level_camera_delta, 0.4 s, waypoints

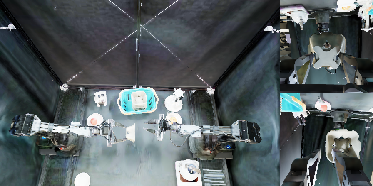R 53 996 277, -97 21 15, -13 11 -99, 23. L -58 1003 236, 99 11 1, 0 -8 100, 55. Camera 1254, 2 90 44, 100 -2 0

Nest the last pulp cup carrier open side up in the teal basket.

R450510440489485523499 L500504488489502485466
